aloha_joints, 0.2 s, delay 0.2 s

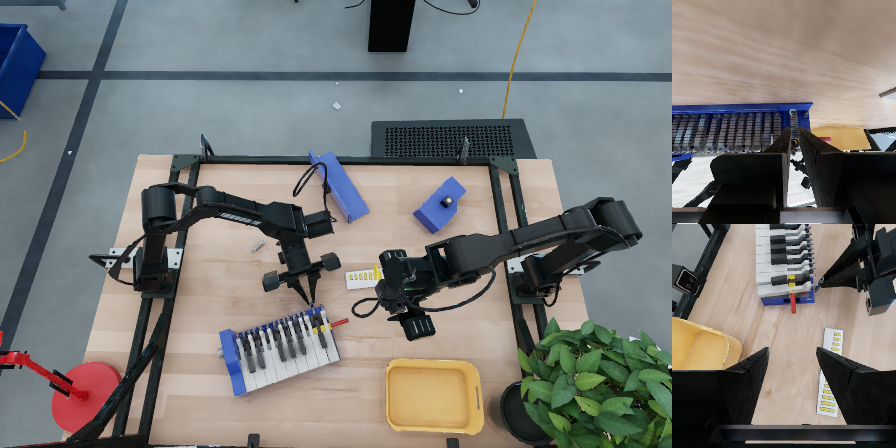R joints 12 88 65 -38 -3 -4, -83 -99 139, -14 46 -88, 96 28 -1, 54. L joints 14 116 65 -31 53 -99, -48 79 47, -75 -27 -60, 33 -94 1, 9. Camera -293 -2 1013, 42 2 -91, 1 -100 -2
[0.249, 2.027, 1.140, -0.545, 0.928, -1.728, 0.11, 0.202, 1.539, 1.137, -0.671, -0.053, -0.070, 0.68]

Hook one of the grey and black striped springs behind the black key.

[0.217, 2.033, 1.132, -0.495, 0.921, -1.779, 0.00, 0.202, 1.539, 1.137, -0.671, -0.053, -0.070, 0.69]
